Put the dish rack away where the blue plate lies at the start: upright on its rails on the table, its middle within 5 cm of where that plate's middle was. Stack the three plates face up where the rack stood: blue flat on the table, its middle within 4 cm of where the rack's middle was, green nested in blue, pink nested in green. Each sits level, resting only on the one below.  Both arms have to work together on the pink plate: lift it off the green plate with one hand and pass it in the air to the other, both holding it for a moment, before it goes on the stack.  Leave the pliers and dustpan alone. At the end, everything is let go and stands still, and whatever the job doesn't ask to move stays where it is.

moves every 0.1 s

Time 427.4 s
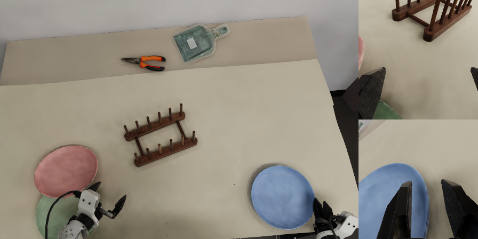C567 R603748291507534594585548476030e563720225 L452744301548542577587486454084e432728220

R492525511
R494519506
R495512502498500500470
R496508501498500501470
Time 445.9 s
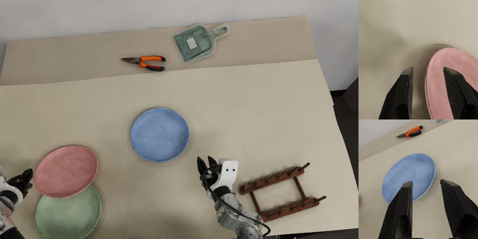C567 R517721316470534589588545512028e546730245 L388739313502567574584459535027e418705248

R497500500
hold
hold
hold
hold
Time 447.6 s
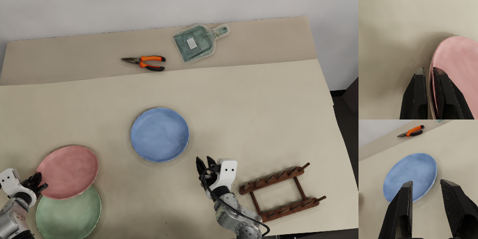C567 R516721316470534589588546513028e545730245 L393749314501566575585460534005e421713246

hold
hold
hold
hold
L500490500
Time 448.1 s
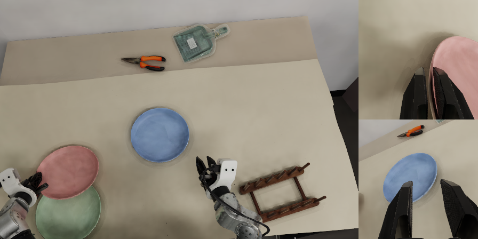C567 R516721316470534589588546513028e545730245 L393749314502566575585460534005e421713246

L500480500
L514465501502501500495
L528454505506503499495
L552461508511507499495
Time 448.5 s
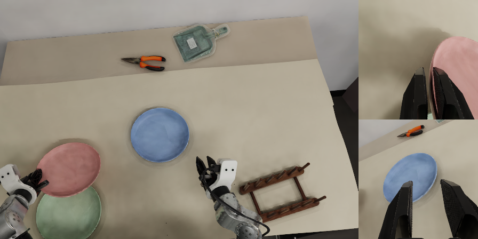C567 R516721316470534589588546513028e545730245 L399739315502565576586460532005e422714245

L566475508514510499495
L573483508516511499495
L571481510517509501495
L573483510516509501495
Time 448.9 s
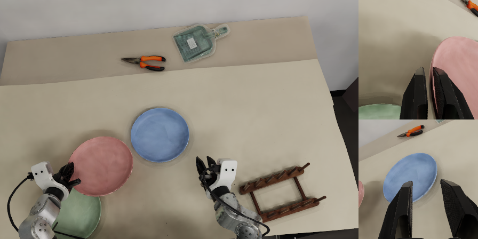C567 R516721316470534589588546513028e545730245 L424735319512553584588455515005e432726244

L574486509516510501495
L575487509516511501495e529518492
L574489509516510501495
L573489509515510500495
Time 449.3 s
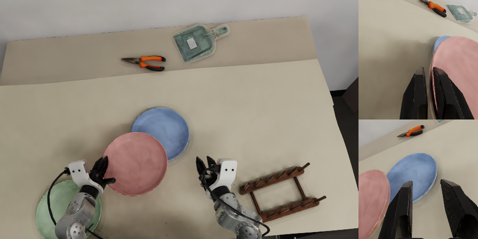C567 R516721316470534589588546513028e545730245 L450733323522538590589455497005e443733242

L570490508515509500495
L554491505512507500495
L540492503509506500495
L523495502505504500495
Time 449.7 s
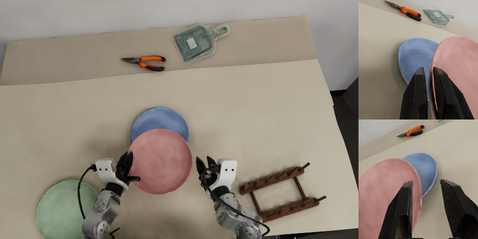C567 R516721316470534589588546513028e545730245 L466732325528528592589457486005e450735241

L514497500502503499495
L508495500
L507495500502502498495
L507495500
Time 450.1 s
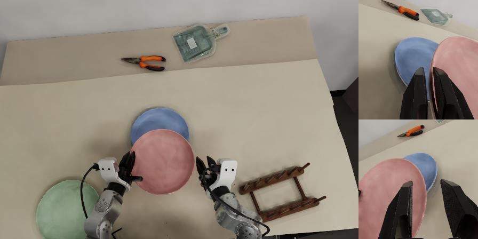C567 R516721316470534589588546513028e545730245 L467732325529527592589457485005e450735241

L507495500
L505497499
L503497500
L502497500
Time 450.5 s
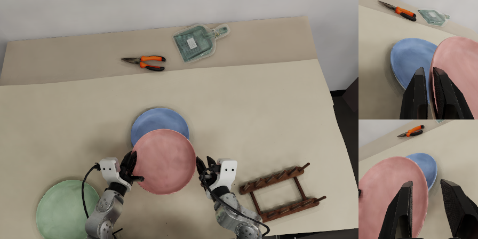C567 R516721316470534589588546513028e545730245 L468731325530526592589457484005e451735242

L502498500
hold
hold
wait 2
R497509506
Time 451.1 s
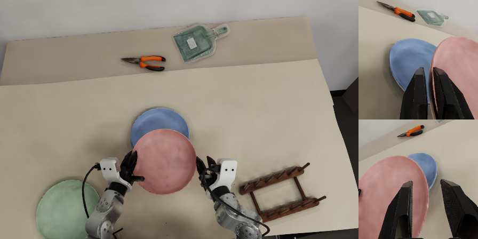C567 R516721316470534589588546513028e545730245 L468731325530526592588456483005e451735242

R494518512
R492526516499501500500
R490529517
R491522513
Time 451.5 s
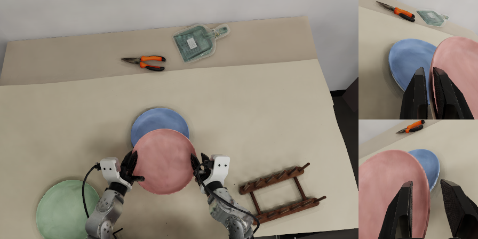C567 R513728321469534589587547513028e542732245 L468731325530526592588456483005e451735242

R494515508
R497506503500500500472
R499502501500500500472
R500500500500500500485
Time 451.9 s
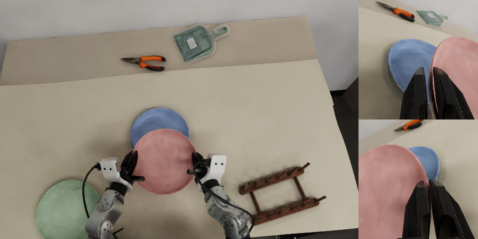C567 R512732323470534589588546512005e541732245 L469730325530526592588456483005e451735242

hold
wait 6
L499500500500500501524
L498500499500500501524
L498500499500500500517
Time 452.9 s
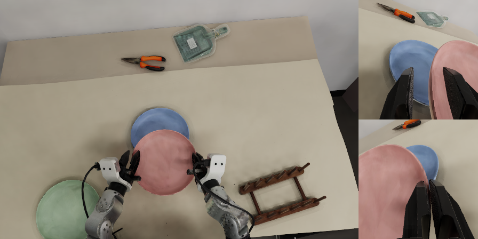C567 R512732322470535589588545512005e541732245 L468730326530525592589457483027e450735242

R500498501 L499500498
L494494493
L489488487498500500500
L469491477495498501500
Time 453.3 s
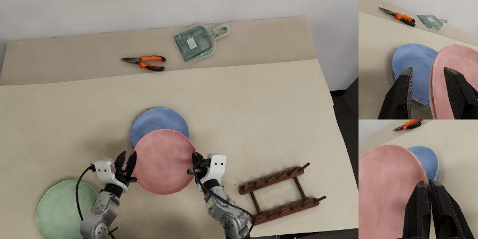C567 R512732323470535589588546512004e541732245 L465726323530525592588457483028e448735240

L453496468493497500500
R508496500500499500496 L439505464492496500500
R516492499501498500496 L436508463492496499500
R535483499502495499496 L434512463492496499500
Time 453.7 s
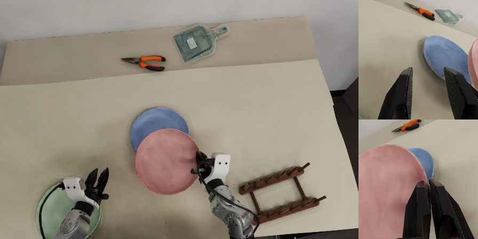C567 R515731323470535589589544513004e543731245 L447727312525533591590457491028e440733233

R548475498502493499496 L433512464492495498500
R560473498502493499496 L431515464491494498500
R562474498502492501496 L430516465492494498500
R562478499503493502496 L429518465492493498500
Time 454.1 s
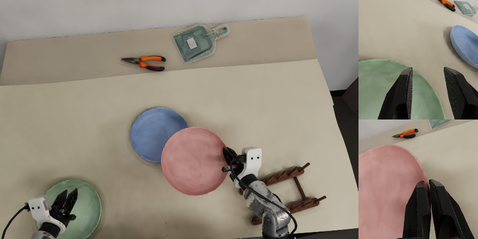C567 R533722323462533587589540524004e558723245 L425732298523542588589454498028e430727220

R561482499502495502496 L426519465492492499500
R549488500502498501496 L429519466493492500500
R538490500502499501496 L432519466493492501500
R522494500 L446515473495494501500
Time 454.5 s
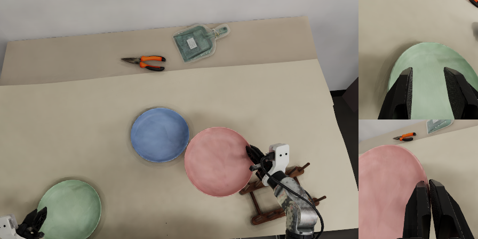C567 R549718322455531584586540531004e567714244 L401740286518549585588453509028e424718214

R515496500 L459511478495495501500
R508497500 L476507486497496501500
R508496501 L486504490497497501500
R508497501 L492501493
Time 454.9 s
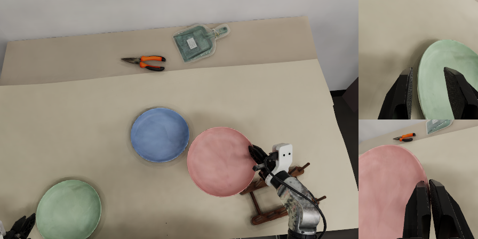C567 R550718322455531584586541532004e567713244 L395742283516551585588453512028e422715214

R508497501 L493502493498498501500
R506496500 L493501494
R504497500 L493501494
R502498500 L494500496
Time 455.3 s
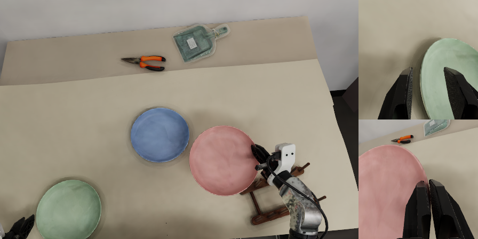C567 R552717323456530584586540531004e567712243 L394742282515551584588454513028e422715214

L497499498
L498499499
hold
hold
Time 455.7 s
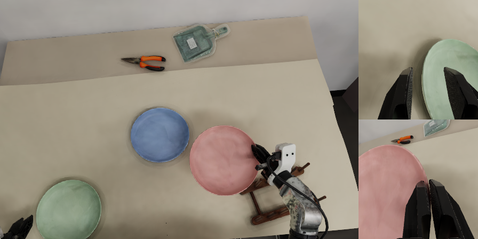C567 R552717323456530585586540531004e567712243 L393742281514552585588454513028e422715214

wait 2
L503510503
L507520507
L510528511
L512531512
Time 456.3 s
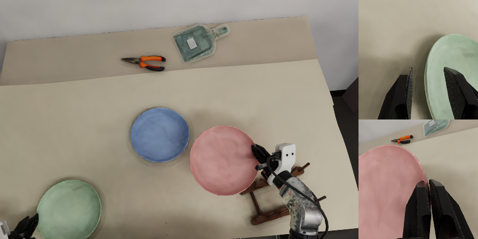C567 R552717323456530585586540530004e567712243 L395748284514552585588454514028e423718215

L510524509
L507516506
L504507503500501500471
L503504502500500500471
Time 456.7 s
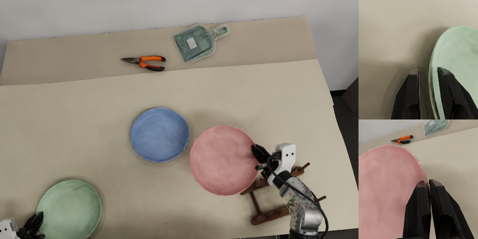C567 R552717323456530585586540530004e567712243 L396753285513552584588455514009e425720217

L503502502500500500485
L503501502
L503501501
L503501501
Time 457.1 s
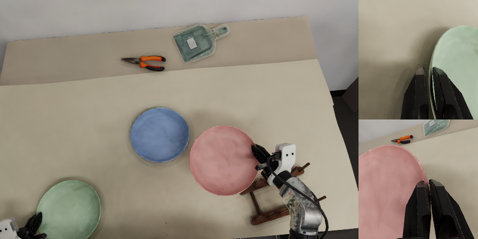C567 R552717323456530585586540530004e567712243 L396753286513552584588455514004e425721217

L503501501
L503501501
L502501500
hold
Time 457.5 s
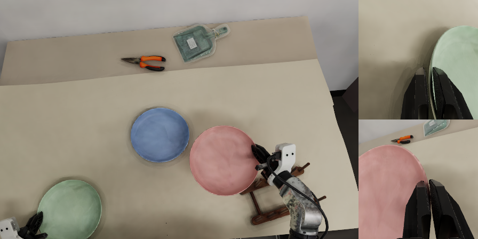C567 R552717323456530585586540530004e567712243 L397753286513552584588455514004e425721217

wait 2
L501490500
L501480500
L507459507
L513441517503501501496
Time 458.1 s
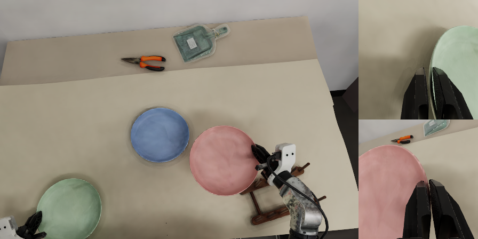C567 R552717323456530585586540530004e567712243 L399746287513554583588454516004e424720217

L532451531
L546467540
L555484545500501501496
L557493545
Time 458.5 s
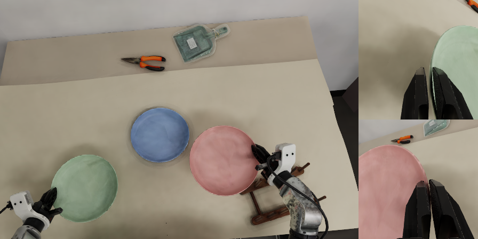C567 R552717323456530585586540530004e567712243 L414735302513552584588454515004e427724228

L557498545498502502496
L557499546499502502496
L557499547499502503496e526504541
L557498549499501503496e526499539
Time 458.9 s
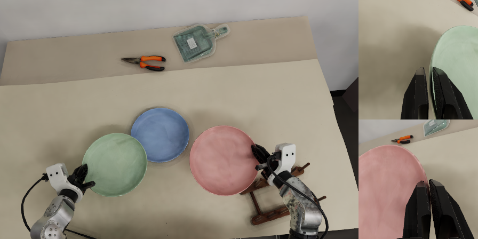C567 R552717323456530585586540530004e567712243 L434736319514554583588456514004e437729245

L557498550
L560497551501502501496
L556498550501500503496
L555497550501500504496
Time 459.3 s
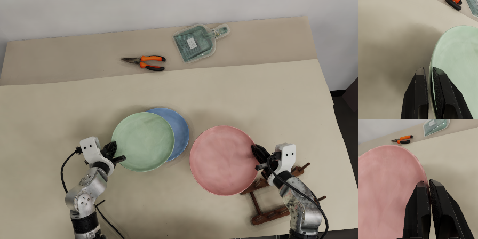C567 R552717323456530585586540530004e567712243 L454736337515556582589456514004e447726258

L543506540501500503496
L530516530502500503496
L516521517503500503496
L510518511504501502496
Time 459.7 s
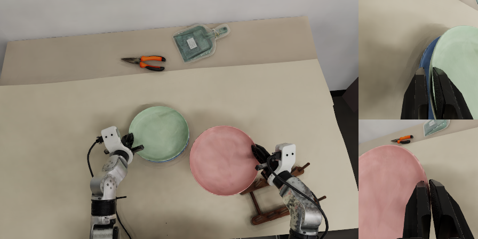C567 R552717323456530585586540530004e567712243 L462746345513559580589458516004e453723263

L506508508505501501496
L506504507505502501496
L506495507505502501496
L506490506504502501496
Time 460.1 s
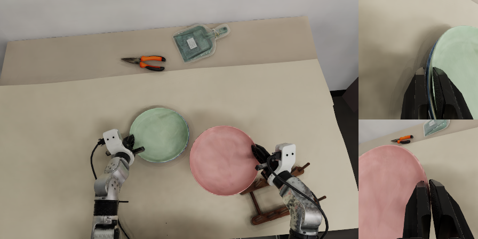C567 R552717323456530585586540530004e567712243 L462750345513557581589458516004e453724263

L506489505503502501521
L507489505503502501521
L506489505503502501514
L506488505504502501500
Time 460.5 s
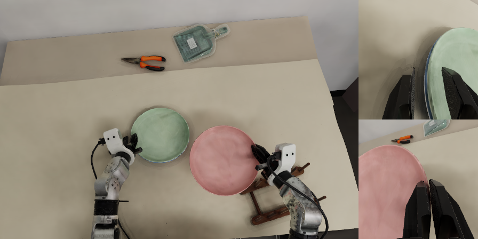C567 R552717323456530585586540530004e567712243 L463750346513557581589458515023e453723263

L505490504503501501500
L503492503
L501496502
L500498501
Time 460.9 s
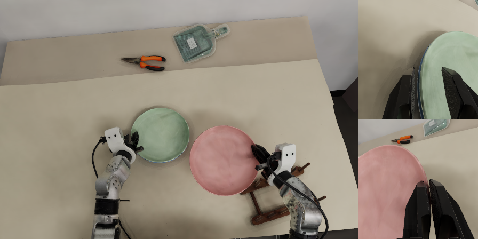C567 R552717323456530585586540530004e567712243 L464748346513556582590458514023e454723263

hold
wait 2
L497492497
L493484493
R493502505499501500496 L480474482500501499526
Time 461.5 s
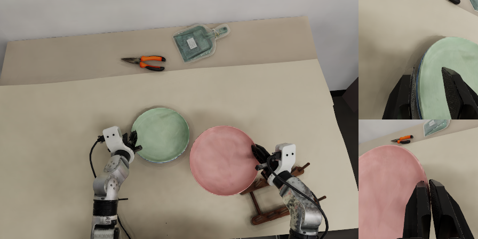C567 R552717323457531585587540530004e567713244 L462744345513555583590459513029e452724263

R485504510498502500496 L468470473499501499526
R466508520495503501496 L461471468500501499514
R452514526492504501496 L461477468
R443518531490504501496 L469486474
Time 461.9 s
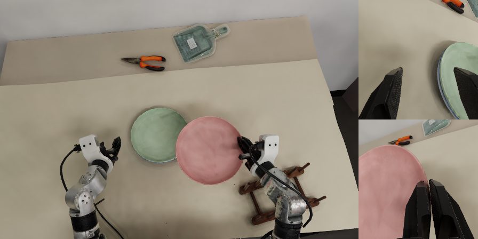C567 R540719331461534586587543523004e560716252 L448734335512554583591460514049e445726258

R441522532489505500496 L478491481
R442525533489505500496 L489497490
R443527533489506499496 L494501494
R447529533490506499496 L498503497
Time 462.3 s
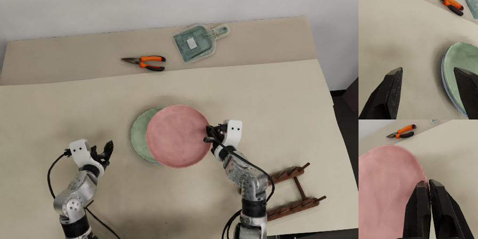C567 R520726342466544583587548511004e546718264 L445732332513554583590459512049e442726256

R447530532491506499496 L497503497
R462536524494504498496 L498504498
R474540515497502497496 L498504498
R487534507500500496496 L498503498
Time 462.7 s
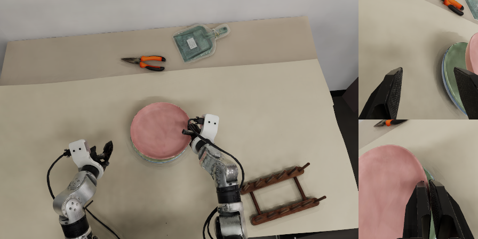C567 R509740349471552581588548501004e535717269 L445732332513554583590459513049e442726256

R488524504501498497496 L499503499
R490514503503497498496
R489511501502497498496
R488502502503497499496
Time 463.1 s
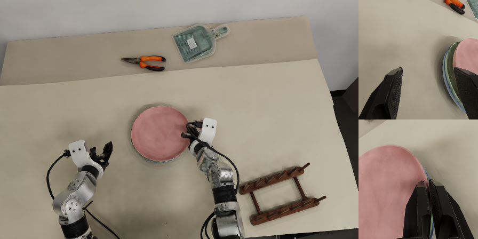C567 R509747349472552581588548500004e533717269 L444733332513555583590458513049e442726256

R488498501502497499496
R489495501502496498521
R488494501502496498521
R488495500502496498515
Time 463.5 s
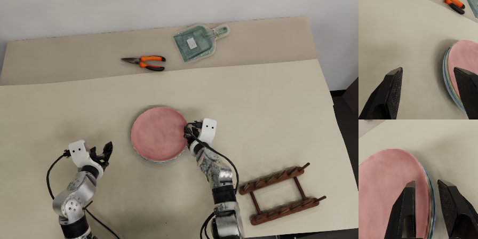C567 R508747349471551581588548500023e533717269 L444733332513555583590458513049e442726256

R489495501502497498500
R491495501502497499500
R495497500
R497498500
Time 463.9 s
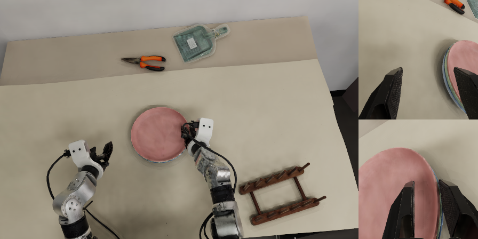C567 R506746350470550581588547503024e533717269 L445733332513555583590458513049e442726256

R498499500
hold
hold
hold
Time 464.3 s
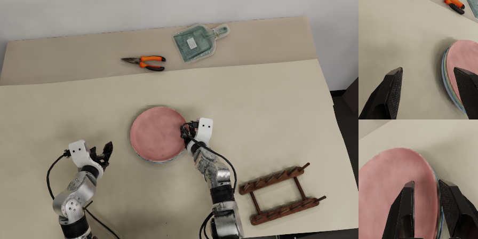C567 R506746350470550581588547504024e533717269 L445733332513555583590458513049e442726256

hold
R505491496
R510480492
R519463484500500500520
R526452478499501500520
